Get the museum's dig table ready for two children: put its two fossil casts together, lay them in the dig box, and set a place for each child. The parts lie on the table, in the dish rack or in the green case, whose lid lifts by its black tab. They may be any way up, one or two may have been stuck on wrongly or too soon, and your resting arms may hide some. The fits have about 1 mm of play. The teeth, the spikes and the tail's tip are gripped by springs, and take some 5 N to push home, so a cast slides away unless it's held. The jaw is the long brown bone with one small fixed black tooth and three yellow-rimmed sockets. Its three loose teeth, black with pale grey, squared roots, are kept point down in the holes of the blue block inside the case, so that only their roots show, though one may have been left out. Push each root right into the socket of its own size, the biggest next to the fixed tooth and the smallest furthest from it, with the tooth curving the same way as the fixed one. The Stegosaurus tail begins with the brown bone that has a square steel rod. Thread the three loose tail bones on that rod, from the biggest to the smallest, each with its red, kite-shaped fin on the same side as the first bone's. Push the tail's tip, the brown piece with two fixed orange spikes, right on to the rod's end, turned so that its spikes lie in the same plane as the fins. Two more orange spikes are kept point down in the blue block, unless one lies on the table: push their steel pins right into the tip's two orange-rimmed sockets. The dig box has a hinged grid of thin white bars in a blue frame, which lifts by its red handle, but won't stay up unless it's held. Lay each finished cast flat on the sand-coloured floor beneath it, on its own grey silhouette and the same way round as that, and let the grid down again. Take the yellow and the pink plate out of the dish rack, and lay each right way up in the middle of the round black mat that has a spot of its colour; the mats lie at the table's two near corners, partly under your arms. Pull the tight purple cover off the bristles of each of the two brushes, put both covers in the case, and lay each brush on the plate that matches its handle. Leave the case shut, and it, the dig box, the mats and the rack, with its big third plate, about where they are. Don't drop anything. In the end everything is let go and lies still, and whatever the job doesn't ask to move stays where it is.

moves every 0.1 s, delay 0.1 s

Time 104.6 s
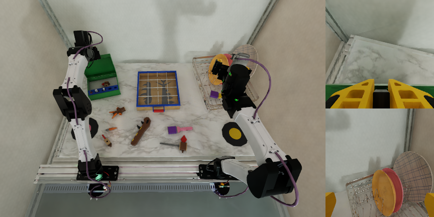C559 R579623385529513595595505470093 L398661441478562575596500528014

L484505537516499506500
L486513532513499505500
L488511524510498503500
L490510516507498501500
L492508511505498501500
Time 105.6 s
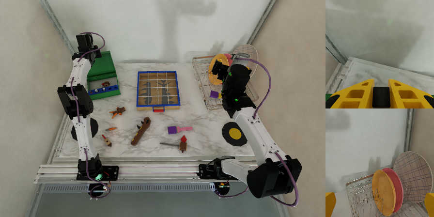C559 R579623385529513595595505470093 L395663451476549584596500528014

L501502503
L501502503
L500502503
L500502503
L500502503
L501502503
L501502503
L501502503
L500502503
L500502503
L500502503
L501502503500500500520
L501502503500500500520
L500502503501500500512
L499501503
L499502503
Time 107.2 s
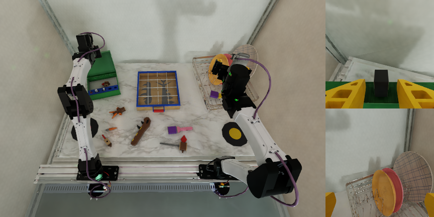C559 R579623385529513595595505470093 L395663451476549584596500528032

L500502503
L509487486502500499500
L517473469504500499500
L532469451504508500500
L547470441502516502500
L559471445505525504500
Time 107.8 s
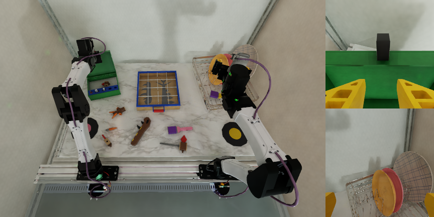C559 R579623385529513595595505470093 L399667439478556580597501526032

L566472449507531505500
L568477449508534506500
L569483448507535506500
L569490444504535506505
L569496440501536505505
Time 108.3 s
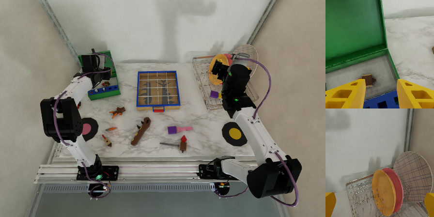C559 R579623385529513595595505470093 L421671413504561579600504492033

L568497439501536505500
L567499438500536504500
L566502436499535504500
L565505433498535504500
L563508431497535505500
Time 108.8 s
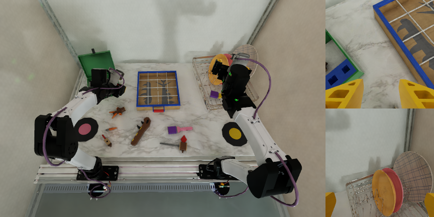C559 R579623385529513595595505470093 L446676390531566568588507453036

L561509430496535505500
L559510430496535505505
L558511429495534504505
L556513428494533504500
L554513427494533504500
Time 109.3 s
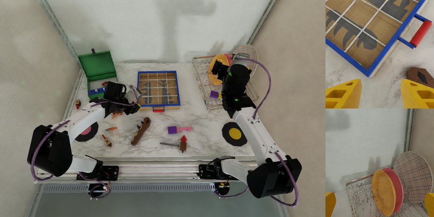C559 R579623385529513595595505470093 L470682365551573546560508420041

L555511431494532504500
L556509435494532504500
L555509435494532504500
L554512435493531505500
L554511435493531505505
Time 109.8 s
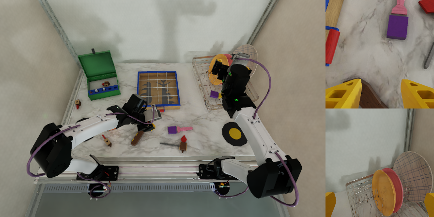C559 R579623385529513595595505470093 L493689339558580517522504403041

L555509436493531504505
L554510447495527501500
L552513457497523498500
L533522473498513500500
L519528487499505500500
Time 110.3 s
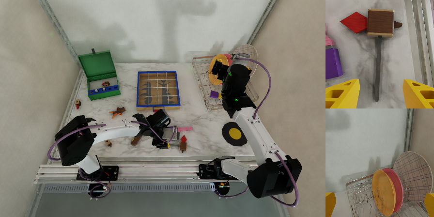C559 R579623385529513595595505470093 L513700316552585490486497401045

L513518496
L510512499
L508506498
L506502498502502498500
L508497503503501497500
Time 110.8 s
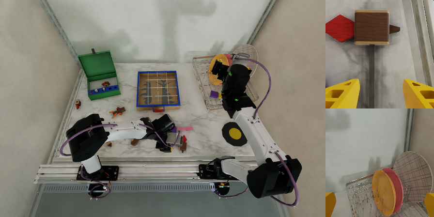C559 R579623385529513595595505470093 L516705316553584490485497401045

L511492509503500496500
L510493508503500497500
L509493507502500497500
L510493506502501497500
L510492506502501497500
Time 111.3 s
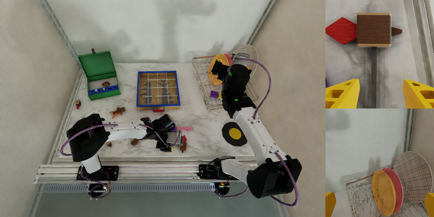C559 R579623385529513595595505470093 L516705316554584490485498401045

L510492505502501497500
L509492505502501497500
L509492505502501497500
L509492505502501497500
L509492505502501497500
L509492505502501497500
L509492505502501497500
L507493504502501498500
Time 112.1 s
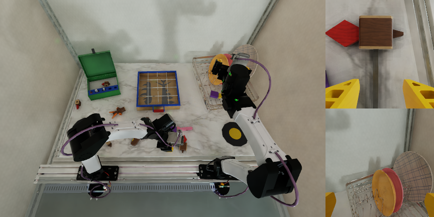C559 R579623385529513595595505470093 L518704317554583491485499401045

L504497502
hold
hold
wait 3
L499513495499499502500
L497527489498499503500
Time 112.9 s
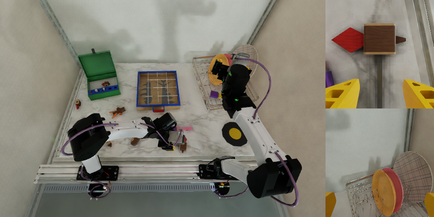C559 R579623385529513595595505470093 L519703318555583491484500401045

L498531490498498503500
L498531489498499503500
L500525492498498502500
L502521494
L500516494499499501500
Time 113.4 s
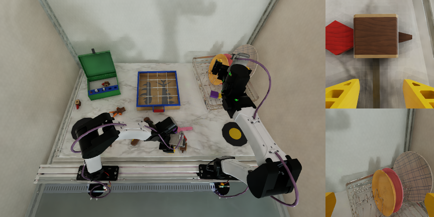C559 R579623385529513595595505470093 L520712317554584491484500401045

L497512493499500501500
L495508493
L493508492498499502500
L496503497499499501500
L500498503500499499500
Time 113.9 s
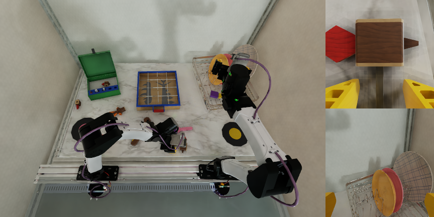C559 R579623385529513595595505470093 L522713317555583492484501401045

L500499502
L500499502
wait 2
L500500499500500500467
L500500499500500500467
L499500499500500500470
L499500499500500500487
L499500499500500500494
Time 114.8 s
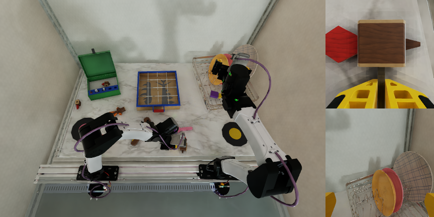C559 R579623385529513595595505470093 L522713317556583492484501401007

L499500499500500500494
L499500499500500500494
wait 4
R489507488502492488500 L496481497499500500494
R477515476505483477500 L494463495498501501494
R468518468508477469494 L484446504495501497494
R460503469513472466494 L478431515493501491494
R455491473517469466494 L466430530490500485494
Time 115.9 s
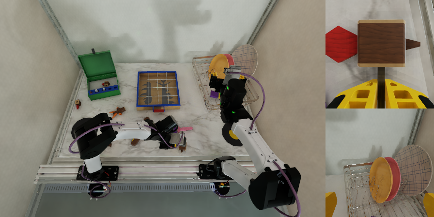C559 R576636378520513597597485482089 L520706318556582491485500401007

R453491473518468466500 L457436536487500484494
R456496473517469465495 L455443534485501483494
R458499472516470465500 L457443529485503482494
R458506471513469465495 L465450519485505482494
R456514470510468465500 L472456512485506484494
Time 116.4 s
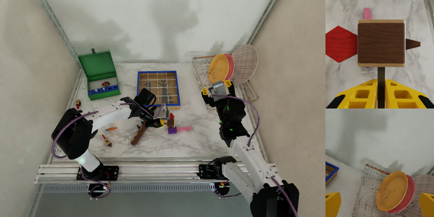C559 R560643368483502599582445515081 L501685343572568491495491400007

R452516468511467465495 L482466501487507487494
R450520466511465465500 L489476494488507490494
R450519464511466465495 L494487487488506493494
R452517463511466465500 L497492485488504496494
R453516462511466465500 L499492486490503496494
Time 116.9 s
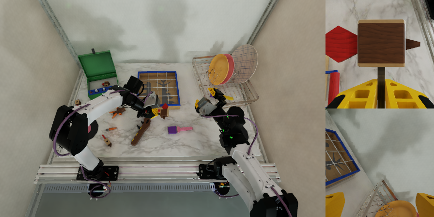C559 R547648358452504588549418530074 L497677347578561485491487401007

R456518462510467465500 L500492489492503496494
R457524463507467464494 L501493495496502497494
R458526464506467465494 L501495500500501498494
R463529467506469464494 L501495500
R468531469506472464500 L501495500
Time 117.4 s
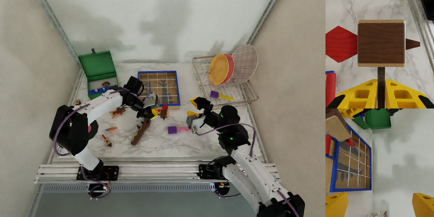C559 R529656345427525563493405529066 L497677346579560484490486401007

R468526479508477470500 L501495500
R466517488511482476500 L501495500
R472515500507490486500 L501495500
R477513508503497493500 L501495499
R486503512503501499500 L501495500
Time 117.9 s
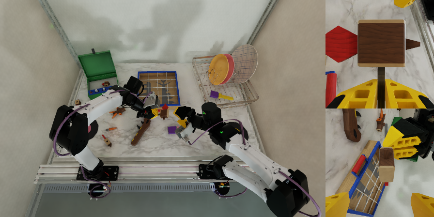C559 R517668340424546545459411522064 L497677346579560484490486401007

R487492512505502502500 L501496499
R491486509507501503500 L501496499
R492485506507500502500 L501496499
R494486505506500503500 L501496499
R495487504504500503500 L501496499
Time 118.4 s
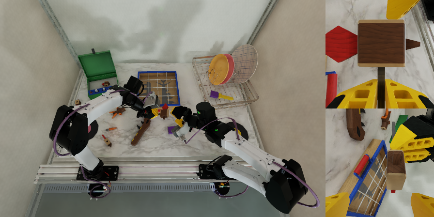C559 R515671342426548547457412522064 L497677347579560484490487401007

R493485503504499504500 L501496499
R492483501503498505500 L501496499
R492483501503498505500 L501497499
R492484501503498505500 L500498498
R492484501503498505500 L500499497
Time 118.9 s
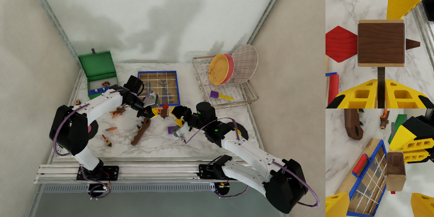C559 R515670342425547547458412521064 L497676347579559485490488401007

R493484501502498505500 L500499497
R493485500502498504500 L500499497
R493485500502498504500 L500499497
R493485500502498504500 L500499497
R493485500502498504500 L500499497
R493485500502498504500 L500500497
R493487500502498504500 L499500498
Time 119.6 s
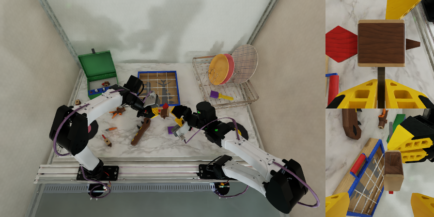C559 R514669343425546548458411520064 L497676347579559484490487401007

R495492499501498503500 L499501498
R497496499 L499501498
R497497499 L499501498
R498497499 L499501498
R498497499 L499501498
R498497499 L499501498
R498497499 L499501498
R498497499 L499501498
R498497499 L499501498
R498497500
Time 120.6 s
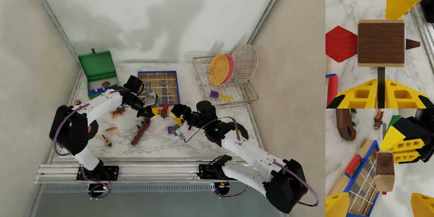C559 R513667343424544547460410519064 L497676347580558484489487401007

R498498500
hold
hold
hold
hold
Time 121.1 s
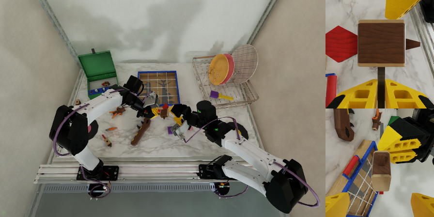C559 R513666343423543547461410518064 L497676346579558483489486402007

R493504505500501500500
R486507510501503500500 L500500499
R482509513501503500500
R484506516503504500500
R487501519504505501500
R488500519504505501500
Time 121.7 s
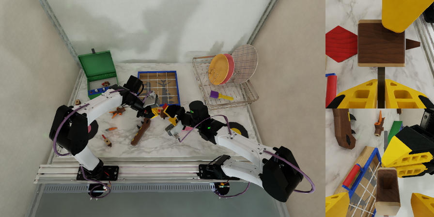C559 R506671344422545544460411519064 L497676346579558483489486402007

R493498515505505500500
R499498511505504499500
R503497508504504499500
R504498507503504499500
R503499504501503500500
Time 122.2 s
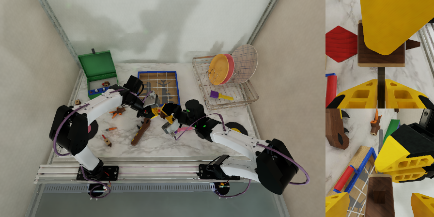C559 R503671346422543545461410517064 L497676346579558483489486402007

R502499502500501501500
R502500502
R502500501
R502500501
R502501501
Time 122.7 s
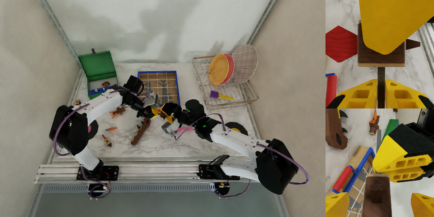C559 R503670347421542545462409517064 L497676346579559483489486402007

R502501501
R502501501
R502501501
R502501501
R502501501
R502501501
R502501501
R502502501
R502501501
R502501500
R502502500
R501501500500500500463
R500500500500500500463
R500500500500500500460
R500499500500500500473
R499498501501500501480
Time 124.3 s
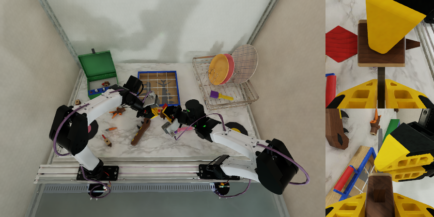C559 R503671346422543545461410518022 L497676346580558483489485402007

R499498501501500501480
R500497502501500501480
R500497502
R500498502
R499498501
R499497501
R499498500
R499497501
R499498501
R499497501
R499498501
R499498501
R499498501
R499497501
R499498501
R499498501 L499500501501500500516
R499497501 L499500501501500500516
R499498501 L500500501501500500513
R500498501
R500498501
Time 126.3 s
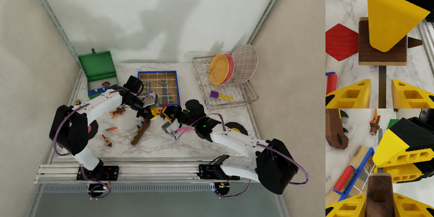C559 R503671346422542545461409518022 L496676346579559484490486402021

R500498501
L485484500
R499498500 L470470500
L458477496495492503500
L455487491490484507500
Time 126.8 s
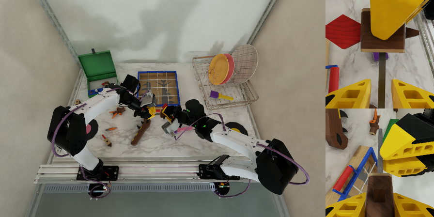C559 R503670347421542545462409518022 L489672348579560487494486401021

L463500487488477508507
L467512489486471509507
L469515493484465509508
L469513499485461508500
L468513497483459509506
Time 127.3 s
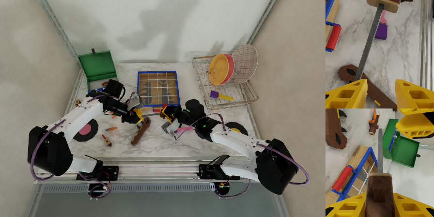C559 R503670347421542546462409517022 L476674341574567501524474406030

L466515494481459511500
L465516493480458511506
L463517492480458512505
L461519490479457512507
L460519488479457512500
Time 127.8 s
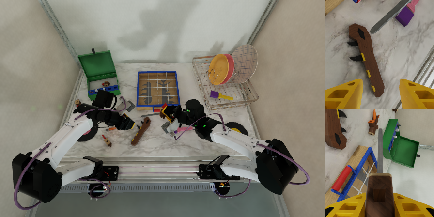C559 R503670347421541546462409517022 L464678336560577519567464435039

L460520487479457513506
L459520485480457513500
L458520484480457513506
L457520482480457514505
L457520481479457514506
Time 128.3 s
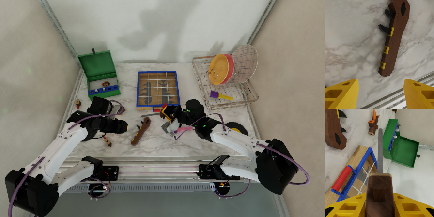C559 R503670347421541545462409517022 L449684330535590526594467488048

L457520480478458515500
L456520477477458516506
L456521475476458517505
L457520474476459517507
L458519473477460517505
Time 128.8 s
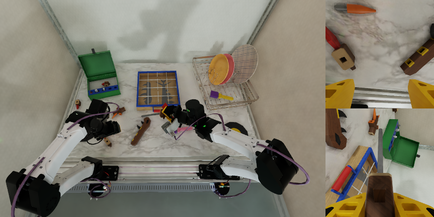C559 R503670347421541545462409517022 L438689325514598516592481535056

L464522480483466514500
L470528487488471512500
L479531492492481509500
L487530498496489507500
L492523504499494505500
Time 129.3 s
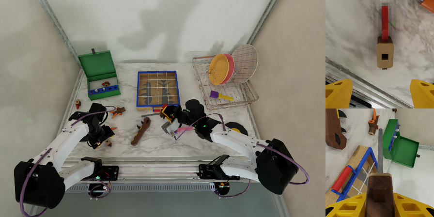C559 R503670347421541545462409517022 L428698318500600500575500567060

L493516506501496504500
L494509506501498504500
L494506505500500504500
L494504503499499504500
L494504502499498504500
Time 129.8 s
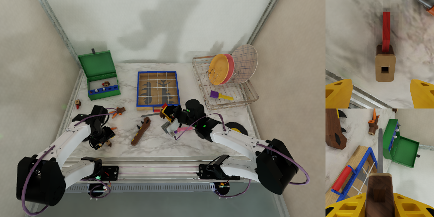C559 R503670347421541545462409517022 L428703319499600502573499568060

L497499503499500502500
L501495505499501499500
L500495505
L500495505
L500496505
L500496505
L500496504
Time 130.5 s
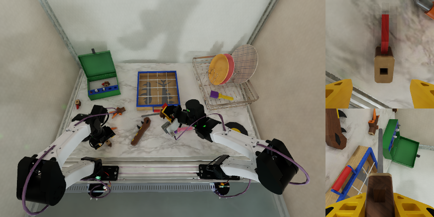C559 R503670347421541545462409517022 L428703320499600502573499569060

L500496504
L500496504
L500496504
L500496504
L500497503
hold
L499500498
L499500498
